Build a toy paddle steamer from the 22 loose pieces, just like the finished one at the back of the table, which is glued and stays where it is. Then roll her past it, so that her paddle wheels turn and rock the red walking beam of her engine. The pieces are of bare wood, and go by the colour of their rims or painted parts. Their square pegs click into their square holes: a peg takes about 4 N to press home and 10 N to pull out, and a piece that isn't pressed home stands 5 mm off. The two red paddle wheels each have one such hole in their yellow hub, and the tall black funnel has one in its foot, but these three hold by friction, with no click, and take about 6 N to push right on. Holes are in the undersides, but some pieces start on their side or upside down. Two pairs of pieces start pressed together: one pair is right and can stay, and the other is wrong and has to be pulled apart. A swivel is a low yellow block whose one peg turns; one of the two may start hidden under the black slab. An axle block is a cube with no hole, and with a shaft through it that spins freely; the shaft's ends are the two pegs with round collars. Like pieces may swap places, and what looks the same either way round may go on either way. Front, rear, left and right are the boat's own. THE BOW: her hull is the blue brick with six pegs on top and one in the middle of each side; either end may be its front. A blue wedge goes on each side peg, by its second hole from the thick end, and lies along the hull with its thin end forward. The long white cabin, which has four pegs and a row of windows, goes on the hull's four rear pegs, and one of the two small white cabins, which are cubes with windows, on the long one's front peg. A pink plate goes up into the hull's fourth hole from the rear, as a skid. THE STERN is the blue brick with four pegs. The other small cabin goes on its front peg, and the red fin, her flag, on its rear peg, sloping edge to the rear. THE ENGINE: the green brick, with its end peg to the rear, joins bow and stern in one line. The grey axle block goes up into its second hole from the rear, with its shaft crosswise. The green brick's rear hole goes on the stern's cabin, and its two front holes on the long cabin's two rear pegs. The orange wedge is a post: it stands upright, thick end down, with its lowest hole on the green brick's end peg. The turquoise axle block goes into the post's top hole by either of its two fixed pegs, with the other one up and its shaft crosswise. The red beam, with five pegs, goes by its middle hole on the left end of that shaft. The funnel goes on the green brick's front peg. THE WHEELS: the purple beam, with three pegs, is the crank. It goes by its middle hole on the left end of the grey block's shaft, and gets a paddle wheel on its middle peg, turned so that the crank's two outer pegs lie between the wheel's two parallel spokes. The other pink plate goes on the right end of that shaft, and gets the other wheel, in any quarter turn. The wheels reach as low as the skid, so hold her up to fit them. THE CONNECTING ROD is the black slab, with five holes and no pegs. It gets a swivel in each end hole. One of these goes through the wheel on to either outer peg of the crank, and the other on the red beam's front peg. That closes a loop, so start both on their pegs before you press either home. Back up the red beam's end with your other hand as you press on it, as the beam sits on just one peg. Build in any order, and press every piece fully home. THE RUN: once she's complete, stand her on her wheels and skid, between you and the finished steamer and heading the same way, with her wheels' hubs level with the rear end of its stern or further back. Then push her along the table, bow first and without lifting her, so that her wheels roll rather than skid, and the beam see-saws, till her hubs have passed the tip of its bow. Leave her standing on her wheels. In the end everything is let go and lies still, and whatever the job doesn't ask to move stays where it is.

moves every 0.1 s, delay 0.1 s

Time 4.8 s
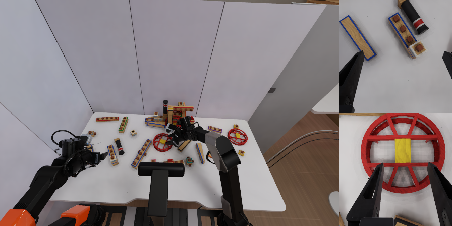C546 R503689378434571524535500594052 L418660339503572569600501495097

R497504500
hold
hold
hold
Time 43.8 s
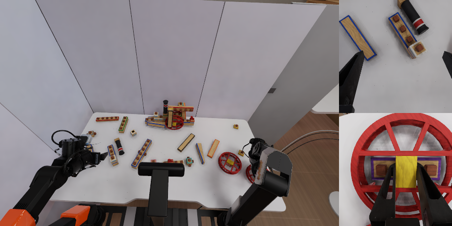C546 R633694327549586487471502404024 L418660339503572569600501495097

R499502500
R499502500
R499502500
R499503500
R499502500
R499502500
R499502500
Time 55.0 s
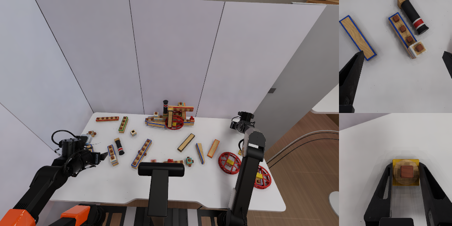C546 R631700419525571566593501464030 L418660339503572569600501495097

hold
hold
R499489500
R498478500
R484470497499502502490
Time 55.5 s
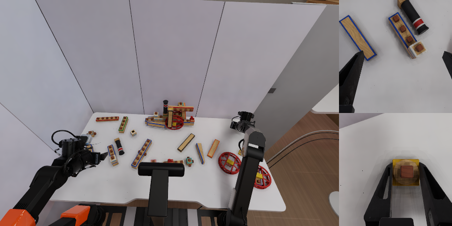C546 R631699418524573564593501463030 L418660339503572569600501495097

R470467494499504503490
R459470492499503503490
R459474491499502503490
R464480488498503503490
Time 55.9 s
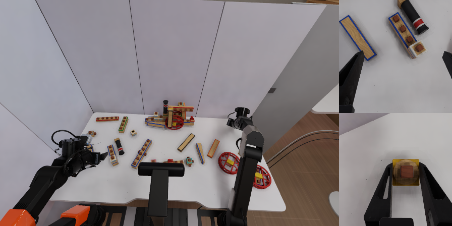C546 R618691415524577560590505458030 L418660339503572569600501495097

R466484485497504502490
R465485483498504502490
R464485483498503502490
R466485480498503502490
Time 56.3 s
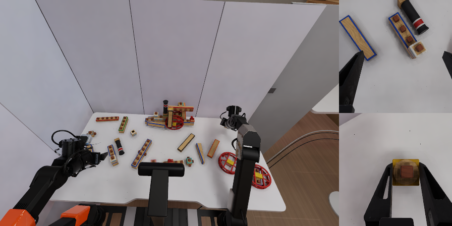C546 R605689408524581553587506451030 L418660339503572569600501495097

R468486479498504501490
R468487478498504501490
R469488476499503501490
R471488474499503500490
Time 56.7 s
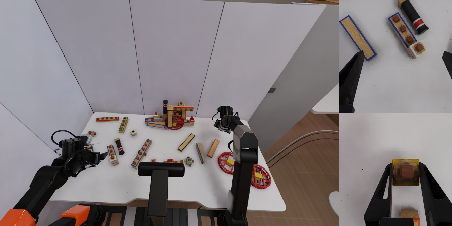C546 R595687401526584549584506446030 L418660339503572569600501495097

R472488473498504500490
R473489472499504500490
R474491471500503499490
R476492469499503498490
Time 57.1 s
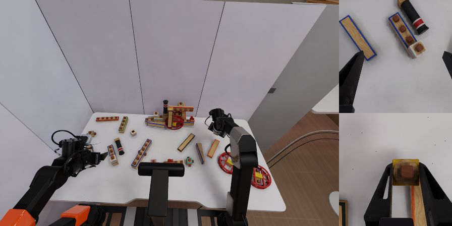C546 R583685389529585543579503439030 L418660339503572569600501495097

R478491468500503498490
R480492466501503498490
R481493465501504498490
R483494464501503498490
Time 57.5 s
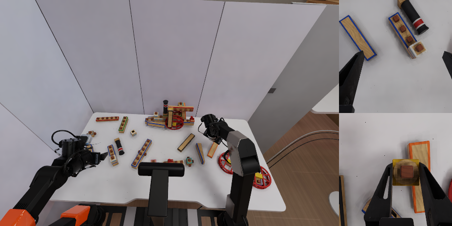C546 R576685378534585540576500435030 L418660339503572569600501495097

R486496464502503497490
R488497463502503497490
R490498463503502497490
R493499462504502496490
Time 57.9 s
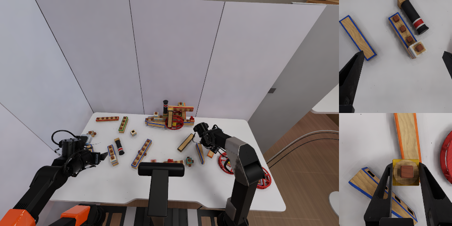C546 R570686363541583538571497430030 L418660339503572569600501495097

R495500462504502496490
R497502463505501497490
R501505464506501496490
R502505468506500497490
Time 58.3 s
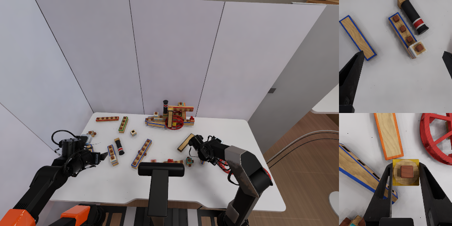C546 R570688348548578541568497427030 L418660339503572569600501495097

R503508473506499498490
R504510479506500498490
R504511483505500498490
R501507490503499499490
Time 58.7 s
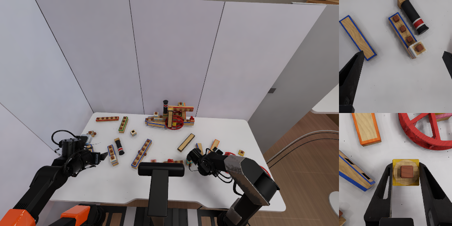C546 R571693339551573546568499426030 L418660339503572569600501495097

R500507494
R500507497503500501490
R501508498
R500508498
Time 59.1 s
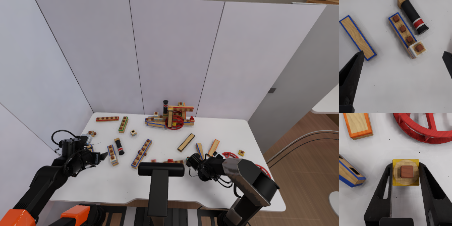C546 R572696337551572547568500426030 L418660339503572569600501495097

R500506499
R500506500
R499507501
R499507501
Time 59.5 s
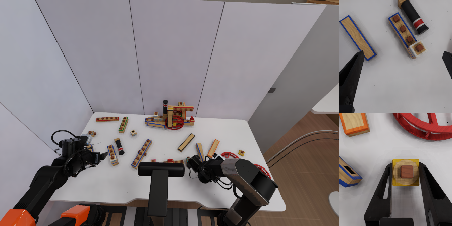C546 R572699337550572548568501426030 L418660339503572569600501495097

R500504500
hold
hold
hold
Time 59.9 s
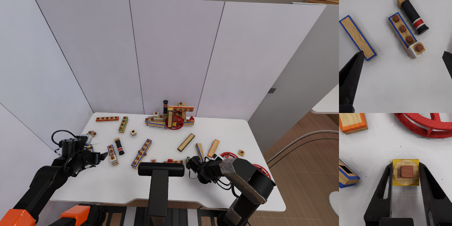C546 R572700337551572548568501426030 L418660339503572569600501495097

R499499501501499500524
R499500501501499500524
R499500501500500500520
R500499500
hold
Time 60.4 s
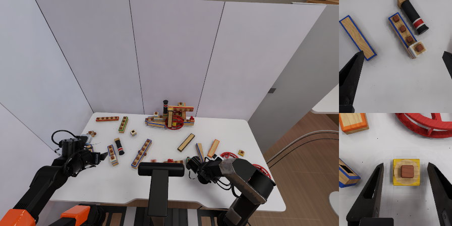C546 R572700337551572548568501427053 L418660339503572569600501495097

hold
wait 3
R494492495
R488484490
R477475500501498500500
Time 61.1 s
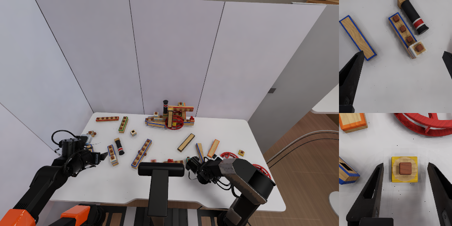C546 R570698335551572547567500426053 L418660339503572569600501495097

R471470511501497500500
R469477522501497501507
R472487526500497500507
R475492528
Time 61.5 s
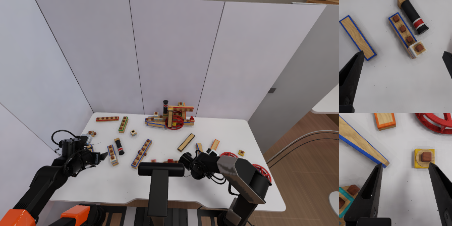C546 R559687341548572551570503429059 L418660339503572569600501495097

R476495529499498499500
R476498530
R476500529499498499500
R475503529
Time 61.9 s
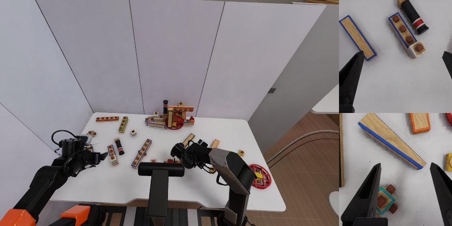C546 R549684352547572552573503431059 L418660339503572569600501495097

R475505530499498499500
R475507530
R476510529499498499500
R478512527
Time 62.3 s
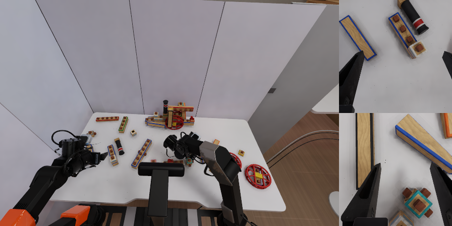C546 R539684363545571554575503434059 L418660339503572569600501495097

R482512523499499498500
R486511518
R491513515499499499500
R495513513
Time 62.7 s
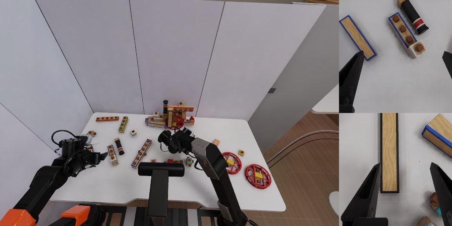C546 R533687370544571554576502435059 L418660339503572569600501495097

R498511511
R498509508
R498507507
R498507507500499500500
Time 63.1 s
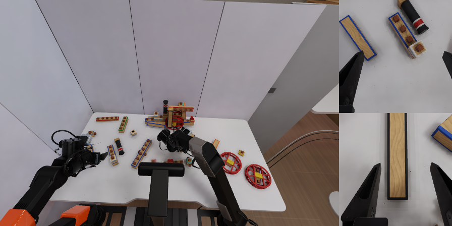C546 R532690373545571554576502435059 L418660339503572569600501495097

R498507508
R499507507
R500506505
R500503503
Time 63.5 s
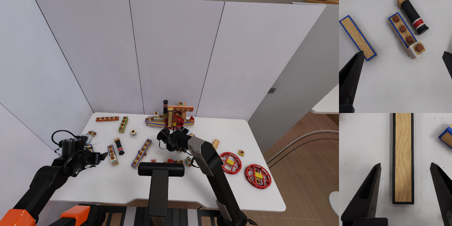C546 R532692376544571555577502436059 L418660339503572569600501495097

R500502502
hold
hold
hold
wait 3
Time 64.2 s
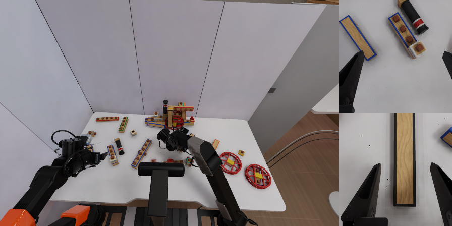C546 R532692376544571555577502436059 L418660339503572569600501495097

hold
R504507504
R507513508499500499500
R510515509
R506510505
R505508503
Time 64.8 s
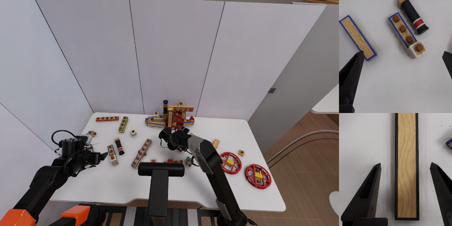C546 R534696379545571554577501436059 L418660339503572569600501495097

R505507504
R505507505
R505507504
R504507503
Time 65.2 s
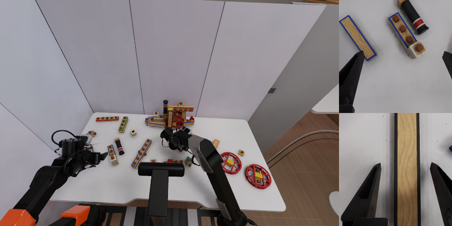C546 R535698381545571555577501436059 L418660339503572569600501495097

R504506502
R503505502
R503505502
R502504501499500500460
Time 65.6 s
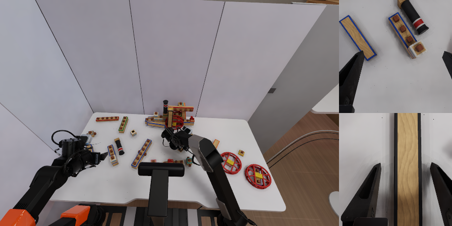C546 R536700382545571554577501436059 L418660339503572569600501495097

R502502500499500500460
R501501500500500500460
R500501499500500500470
R501501499499500500470
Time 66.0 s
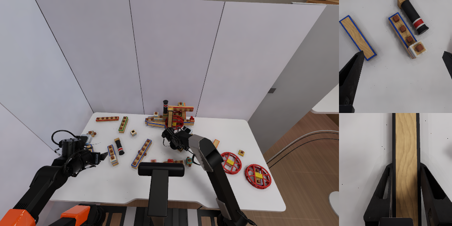C546 R537701383544571554577501436031 L418660339503572569600501495097

R501501499499500499470
hold
hold
hold
hold
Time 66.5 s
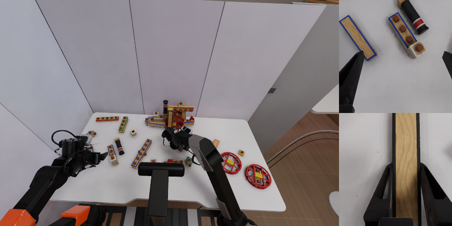C546 R537701383544571554577501436031 L418660339503572569600501495097

R501490499
R501479498
R505469488501501501490
R509465478502502503490
R513467470502502503490
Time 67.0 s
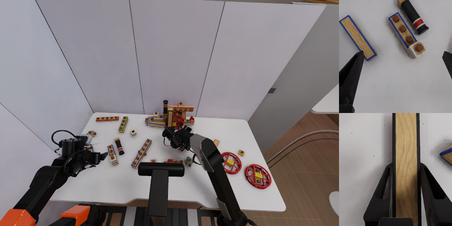C546 R539696379547572551576497435031 L418660339503572569600501495097

R513472467502501503490
R513478468502501502490
R514480468502502502490
R514482467502502502490
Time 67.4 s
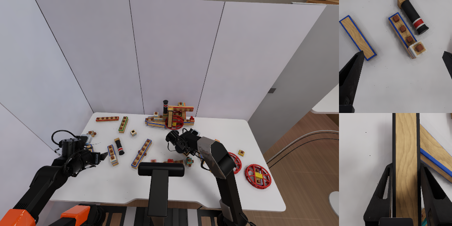C546 R545689367547573549574498433031 L418660339503572569600501495097

R514483468
R514485467502501501490
R515487466502502501490
R514489467502502501490
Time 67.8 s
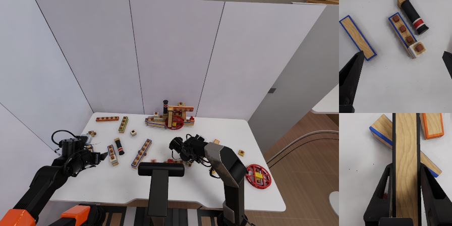C546 R551686352549574547571498430031 L418660339503572569600501495097

R515491468503502501490
R515493467503501501490
R515495468503501500490
R514496469503501500490
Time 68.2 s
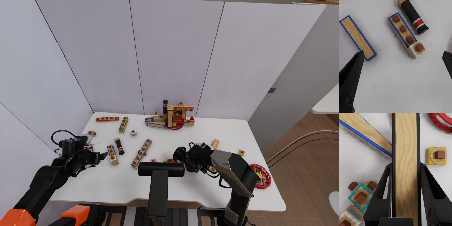C546 R557685340551573546569499427031 L418660339503572569600501495097

R513499471
R511499476502500501490
R509502481
R507504486503500501490
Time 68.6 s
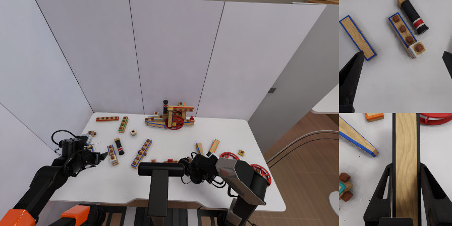C546 R561686331552572546568499426031 L418660339503572569600501495097

R505505489
R502504492
R501502495
R500503498
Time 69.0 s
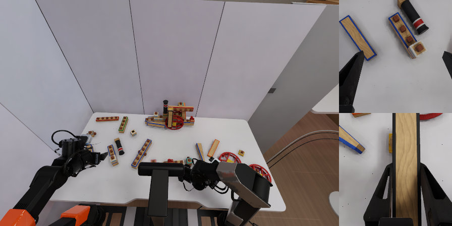C546 R564688326553571547567499426031 L418660339503572569600501495097

R499505500
R498506500
R498506500
R499506500
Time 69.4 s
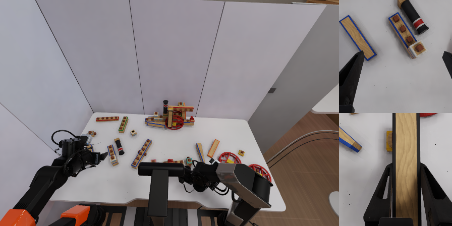C546 R564690326552571547567500426031 L418660339503572569600501495097

R499503500
hold
R498499501
R498499501
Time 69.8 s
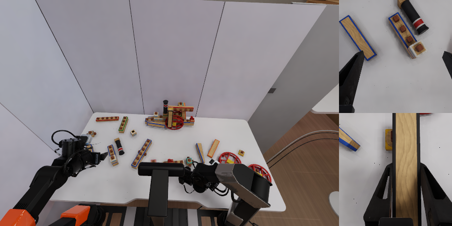C546 R564692326552571547567500426031 L418660339503572569600501495097

R498499501
R498500501
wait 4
R496497502500500499490
R494495504501501498490
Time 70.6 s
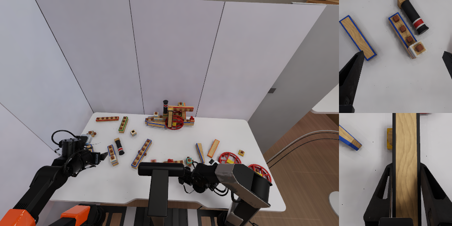C546 R563692326551571548567501426031 L418660339503572569600501495097

R492495504
R494498503
R496502501
R498505499
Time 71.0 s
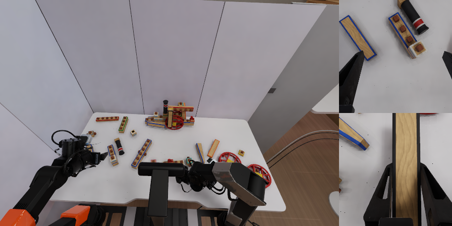C546 R561690327552570549567502426031 L418660339503572569600501495097

R499506498499499500490
R499507498
R499504498
R499502499
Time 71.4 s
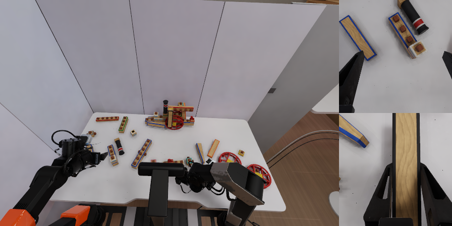C546 R560692327552570549567502426031 L418660339503572569600501495097

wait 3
R500502499
R500503499498500500490
R499504499
R499504499499500501490
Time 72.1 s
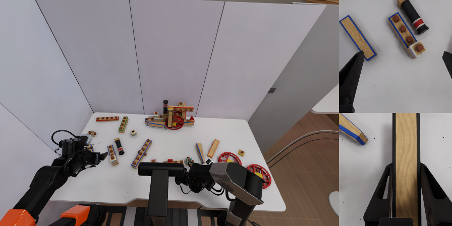C546 R560693326552571548568501426031 L418660339503572569600501495097

R500502499
hold
hold
hold
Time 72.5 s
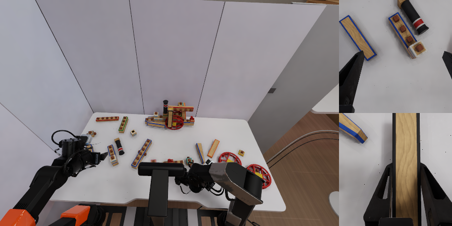C546 R560693326551571548568501426031 L418660339503572569600501495097

hold
R501499501
R501500501
R500501500
R500502500
R500504500
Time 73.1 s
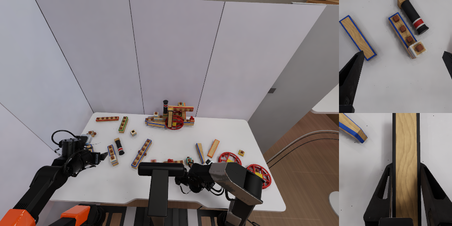C546 R560694326551571548568501427031 L418660339503572569600501495097

R501504501
R501504501
R500503501
hold
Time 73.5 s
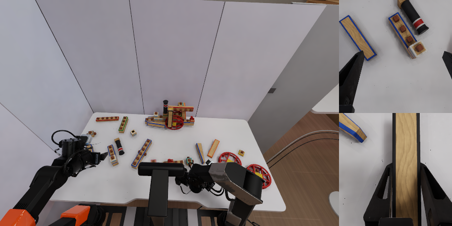C546 R560695326551572548568501426031 L418660339503572569600501495097

hold
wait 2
R500503499
R499505498499500501490
R499507497
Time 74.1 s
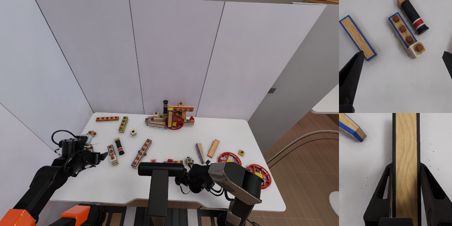C546 R560695326551571548568501426031 L418660339503572569600501495097

R498508497497501502490
R497509496496501502490
R496510495496501503490
R496510495497501503490
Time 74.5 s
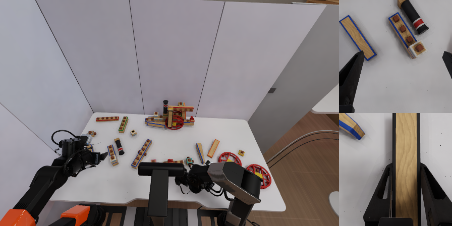C546 R560697326550572547568501426031 L418660339503572569600501495097

R496512494496501503490
R496511495496501503490
R497509496496501502490
R497507496497501502490
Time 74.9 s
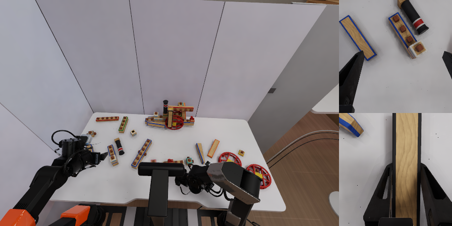C546 R559698326550573547568501426031 L418660339503572569600501495097

R497507496497501502490
R498507496497501502490
R498506496497501502490
R499503498498501501490
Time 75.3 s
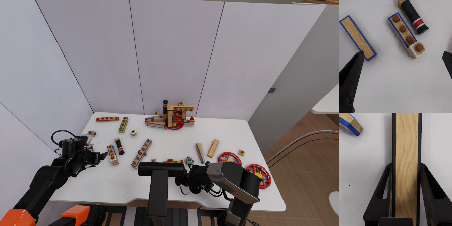C546 R559698326549573547568501426031 L418660339503572569600501495097

R500500500500500500490
R501497501501500499490
R503494503502499497490
R502495502
R501497501
hold
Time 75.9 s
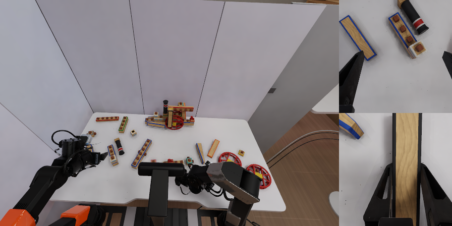C546 R560697326551572548568501427031 L418660339503572569600501495097

hold
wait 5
R500499500500500501490
R500499500499500502490
R500499500498500503490
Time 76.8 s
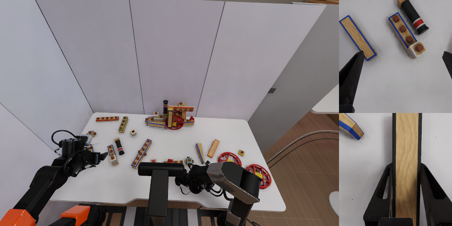C546 R560697326551572548568500427031 L418660339503572569600501495097

R500499501498501503490
R499498501498501503490
R499499500498500503490
R500499500498500503490
